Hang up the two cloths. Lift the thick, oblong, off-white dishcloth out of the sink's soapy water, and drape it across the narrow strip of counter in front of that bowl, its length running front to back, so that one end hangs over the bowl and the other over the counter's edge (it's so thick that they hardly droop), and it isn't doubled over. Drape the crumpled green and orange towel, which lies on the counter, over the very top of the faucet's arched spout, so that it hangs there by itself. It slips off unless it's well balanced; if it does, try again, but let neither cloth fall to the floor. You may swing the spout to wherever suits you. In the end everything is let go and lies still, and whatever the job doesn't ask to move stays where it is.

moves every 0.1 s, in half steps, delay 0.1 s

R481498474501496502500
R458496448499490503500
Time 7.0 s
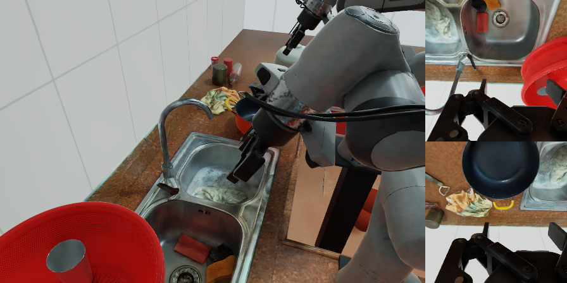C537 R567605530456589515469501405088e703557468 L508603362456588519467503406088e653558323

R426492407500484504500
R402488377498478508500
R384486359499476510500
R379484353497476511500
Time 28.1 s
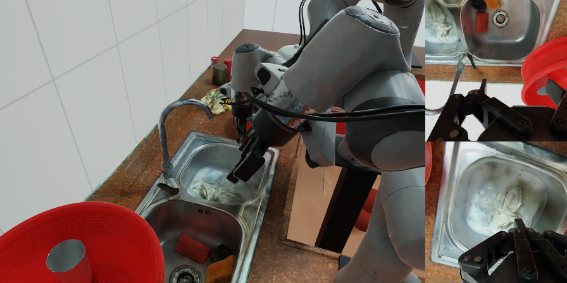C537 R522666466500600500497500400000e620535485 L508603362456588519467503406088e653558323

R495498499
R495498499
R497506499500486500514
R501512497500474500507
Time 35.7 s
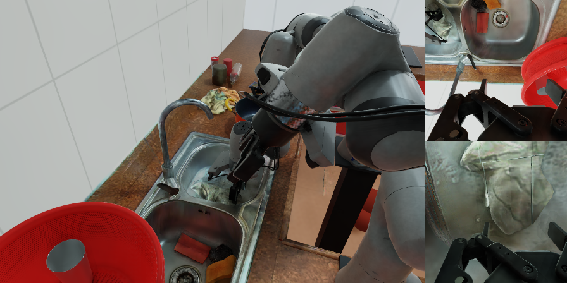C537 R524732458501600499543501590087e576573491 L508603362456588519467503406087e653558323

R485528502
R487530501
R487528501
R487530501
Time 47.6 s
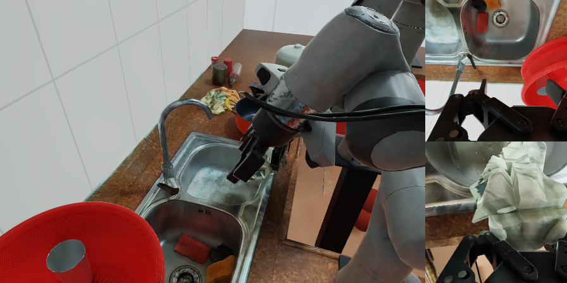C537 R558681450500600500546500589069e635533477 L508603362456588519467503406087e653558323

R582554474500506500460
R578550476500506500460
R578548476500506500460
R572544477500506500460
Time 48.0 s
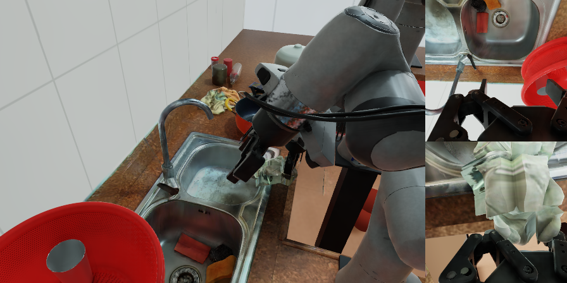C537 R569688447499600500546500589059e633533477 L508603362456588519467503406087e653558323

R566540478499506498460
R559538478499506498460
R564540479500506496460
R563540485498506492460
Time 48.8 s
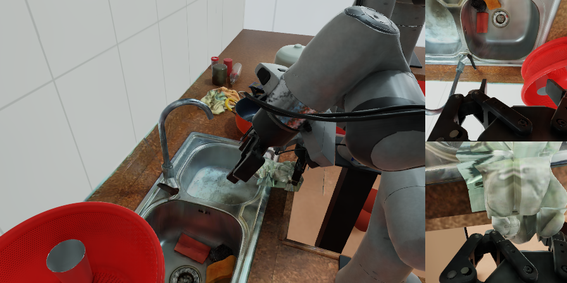C537 R574692444493600502546502589061e627534479 L508603362456588519467503406087e653558323

R551532492497506486523
R521516493497506495514
R497502495498504501505
R493478495
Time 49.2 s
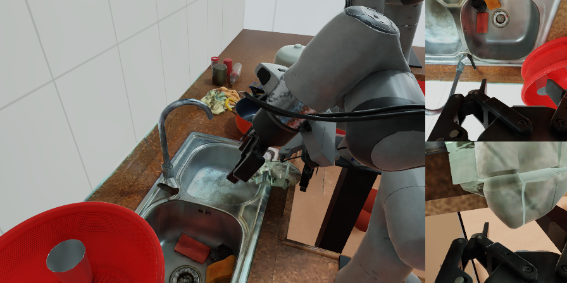C537 R583698443502600500547499588088e622535481 L508603362456588519467503406087e653558323

R494456494
R498438497501500506500e674478421
R500424512505496509500e710480421
R501398522508494509500e765490431
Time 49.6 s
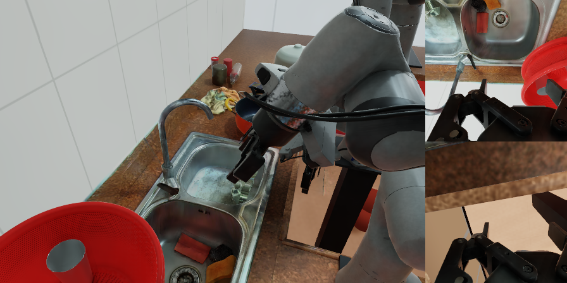C537 R584696439504600497550501586088e627535479 L508603362456588519467503406087e653558323

R502372520508492509500e798504449
R498344517507492512500e820526475
R488326516504492516500
R486318529502494515500
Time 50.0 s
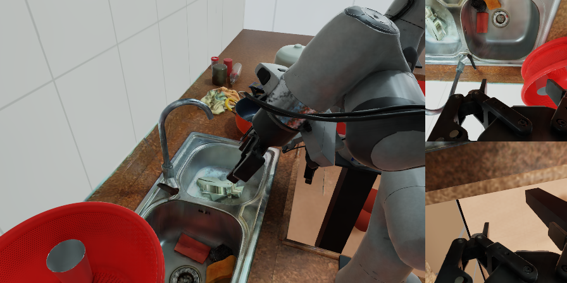C537 R586684442506600500550497586088e653534473 L508603362456588519467503406087e653558323

R493320541500494512500
R500344544498496508500
R502366543498494508500
R505410532500494507500
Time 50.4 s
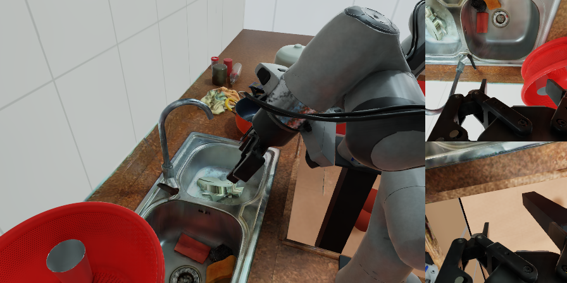C537 R584661446502600500550499586088e684541476 L508603362456588519467503406087e653558323

R506446519500494504500
R507472508501494502500
R507484505500494500500
R506488503500494500500
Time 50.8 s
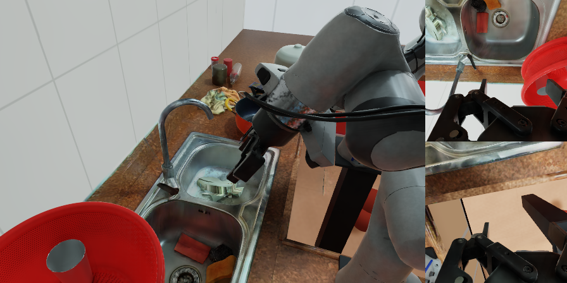C537 R584654449500600500550500586088e693546477 L508603362456588519467503406087e653558323

R506490503500494500500
R504490502
R501490502
R501492502
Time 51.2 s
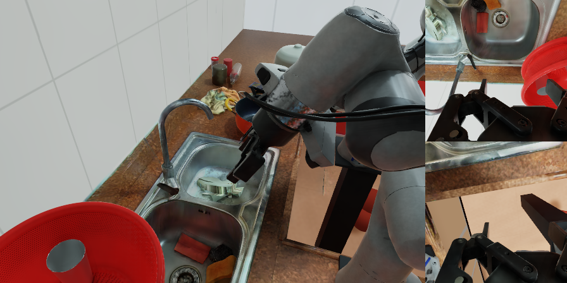C537 R585653449500600500548500587088e694547477 L508603362456588519467503406087e653558323

R500496500
hold
hold
hold
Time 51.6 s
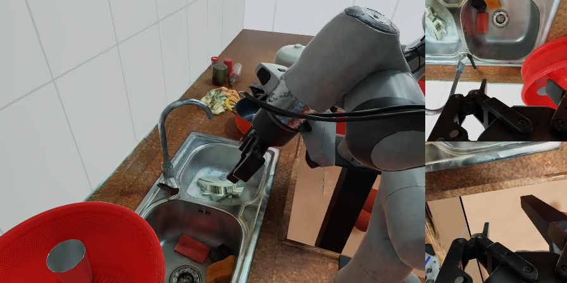C537 R585652450499600500548500588088e696548477 L508603362456588519467503406087e653558323

hold
hold
hold
hold
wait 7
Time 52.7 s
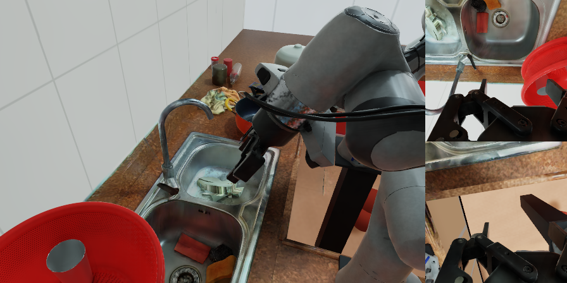C537 R585653450500600500548499588088e695548477 L508603362456588519467503406087e653558323

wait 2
R466508513498498501500
R436518525
R392532546500494500500
R364544560501492497500
R342552566500488493500e254404501
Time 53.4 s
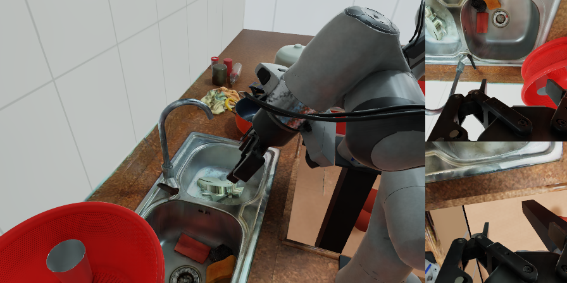C537 R577654454496600500547501588088e687544474 L508603362456588519467503406087e653558323

R331560563498488489500e229416531
R327564556496486489500
R323570553494488490500
R325580549493486492500
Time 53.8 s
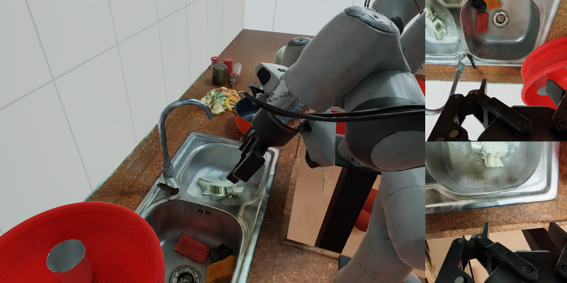C537 R555660466497600503543499590088e657534475 L508603362456588519467503406087e653558323

R326588547494486494500
R337608538494490494500
R344624530495494496500
R361644515495498496500
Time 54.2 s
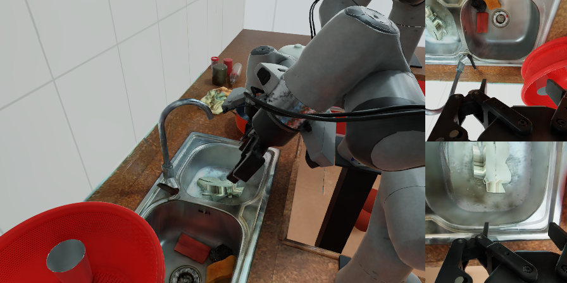C537 R532671475499600502537499593088e625535487 L508603362456588519467503406087e653558323

R375658503
R398648494
R415634489
R441588485
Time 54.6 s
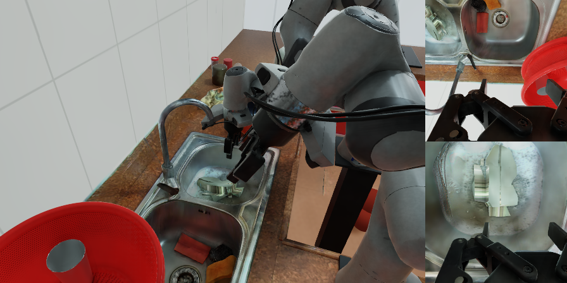C537 R516692478501600499536501593088e600546498 L508603362456588519467503406087e653558323

R461546488
R476514491
R485498495505502504500
R492494498506502503500
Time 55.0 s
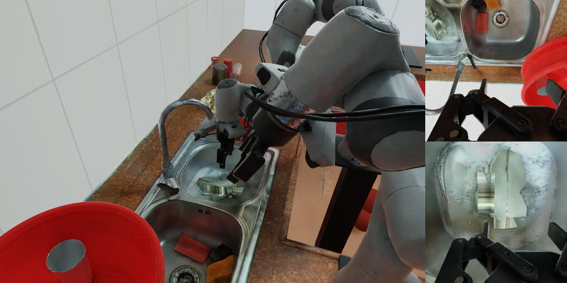C537 R511701477502600497536502593088e591554500 L508603362456588519467503406087e653558323

R495496499505502501500
R498498497
R499498498
hold
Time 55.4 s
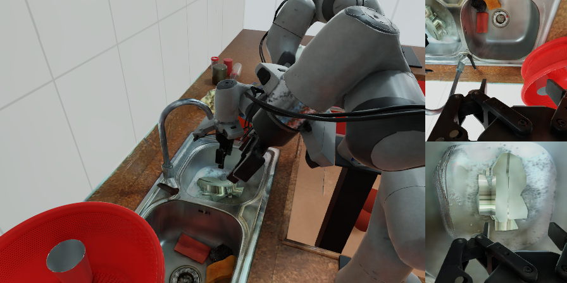C537 R510700476501600499537501593088e591554499 L508603362456588519467503406087e653558323

R502498503
R503498505
R502498503
R503498501
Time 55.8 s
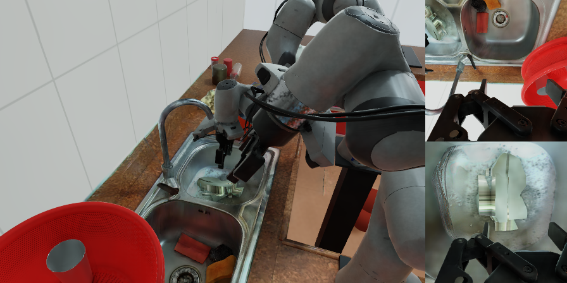C537 R510700476500600500537500593088e591554499 L508603362456588519467503406087e653558323

R503496501
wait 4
R504500500
R504500500
hold
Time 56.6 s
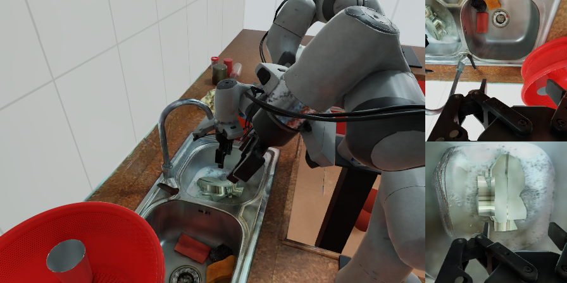C537 R510700477500600500537500593088e591554499 L508603362456588519467503406087e653558323

hold
R523520496491498505500
R544538493483500507500
R573564490470500512500
R592582491461500516500
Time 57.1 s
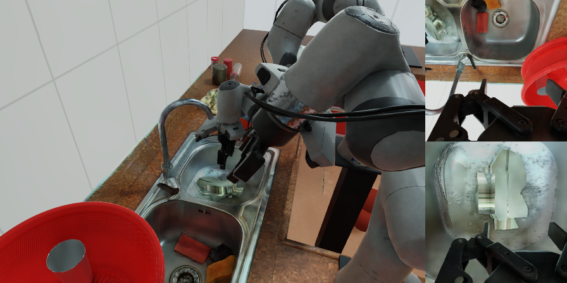C537 R513702476499600497537503593088e591555501 L508603362456588519467503406087e653558323

R581592488462500515500
R561594486467502514500
R529588479476502511500e455574558
R504584470484500509500e448578534
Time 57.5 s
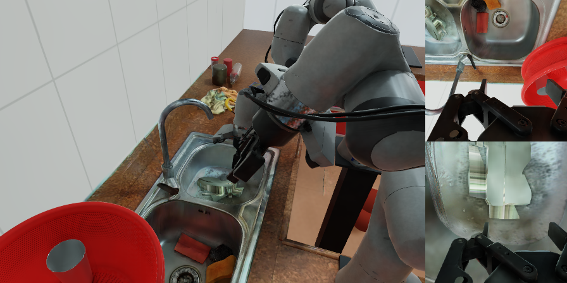C537 R526714476494598483537518591088e590558509 L508603362456588519467503406087e653558323

R491560475490500506500
R481540483494502506500
R476524491496502505500
R475514493499504505500
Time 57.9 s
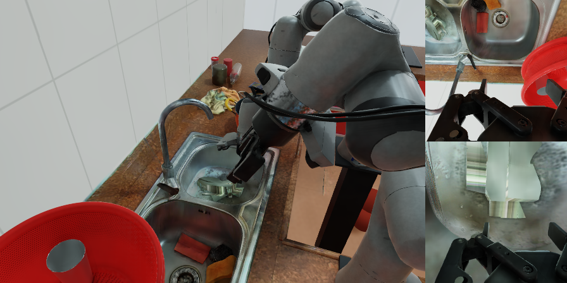C537 R528722474493597478535523591088e585565513 L508603362456588519467503406087e653558323

R479512496
R483512494
R487512494
R493510495
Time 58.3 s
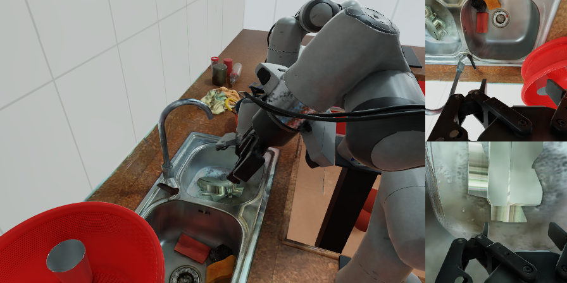C537 R526722473491597478536524590088e584566513 L508603362456588519467503406087e653558323

R495508499
R498504501
hold
hold
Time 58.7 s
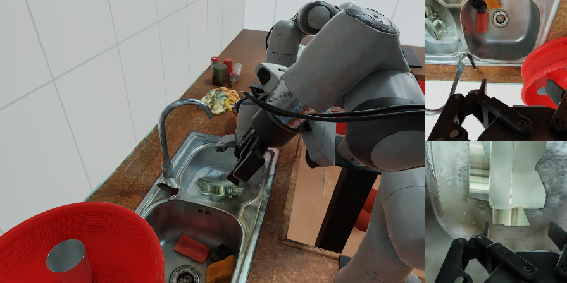C537 R525724473490597478536524590088e583567513 L508603362456588519467503406087e653558323

R500496500
R502496499
R502496499
R502496499
R503496501
R503496501
R503496501
R503496501
R503496501
R503496501
R503496501
R503496501
R503496501
R502502499
R502510499
R502514496
R501518497
R501524497
R499528498
R498532497
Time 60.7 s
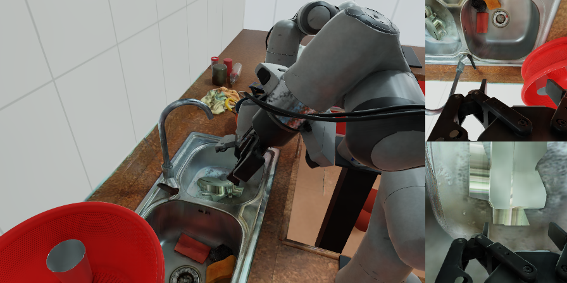C537 R526724473491597478536524590088e583568512 L508603362456588519467503406087e653558323

R495536496
R493536495
R491538496
R488538495
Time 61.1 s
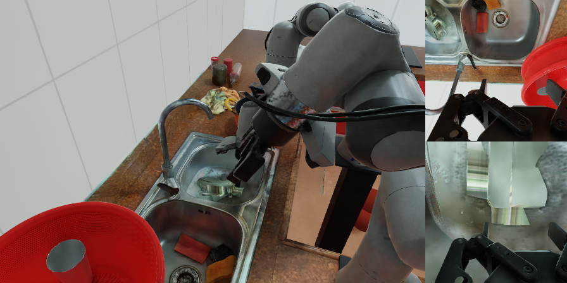C537 R527726472491597478536524590088e582569511 L508603362456588519467503406087e653558323

R488536495
R487538494
R487540494
R486538496
